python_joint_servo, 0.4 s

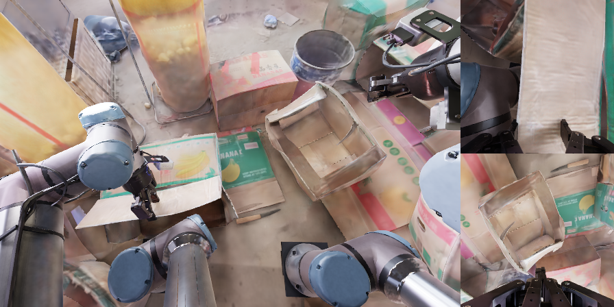R joints -72 -54 -111 -78 83 18, 374 -305 616, 48 2 -88, 0 100 2, 0. L joints -59 -59 -133 -105 99 107, 161 241 366, -47 -10 -88, 86 19 -48, 61. Camera 75 0 941, 43 2 -90, 2 -100 -2
right.servo_j([-1.254, -0.937, -1.944, -1.354, 1.440, 0.307])
right.gripper.move(0.000)
left.servo_j([-1.027, -1.023, -2.322, -1.834, 1.733, 1.874])
left.gripper.move(0.061)

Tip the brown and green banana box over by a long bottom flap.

left.servo_j([-1.044, -1.057, -2.259, -1.875, 1.731, 1.856])
left.gripper.move(0.087)
